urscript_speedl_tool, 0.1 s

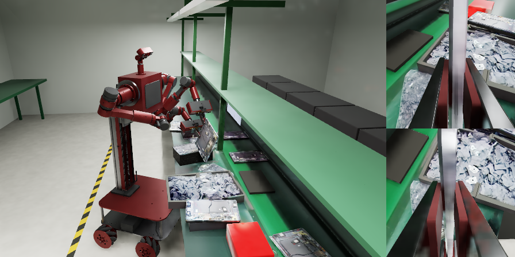R 73 572 1678, 30 75 -59, -87 -4 -49, 8. L 45 680 1718, 44 36 -82, -87 -4 -49, 8. Camera 911, 0 34 94, 100 0 0

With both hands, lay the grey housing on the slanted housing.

speedl(in_tool([0.000, 0.000, 0.000, -0.04, 0.00, 0.04]), a=5) # right
rq_move(173) # right
speedl(in_tool([0.002, 0.007, 0.000, 0.00, 0.00, 0.00]), a=5) # left
rq_move(255) # left
